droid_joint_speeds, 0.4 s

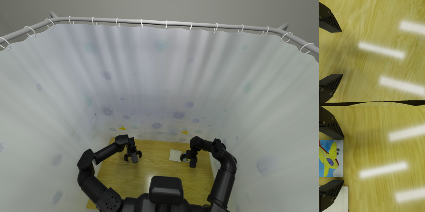R joints -113 -28 156 -83 8 -34 30, 443 -234 -5, 0 0 -100, 12 99 0, 97. L joints -83 61 -95 -100 -14 -26 -78, 399 262 60, 0 0 -100, -37 93 0, 97. Camera -74 32 1257, 70 3 -72, 7 -100 3

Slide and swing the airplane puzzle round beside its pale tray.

[-0.04, -0.01, 0.00, -0.03, -0.01, -0.01, 0.02, 0.10, 0.00, 0.00, 0.00, 0.00, 0.00, 0.00, 0.00, 0.10]
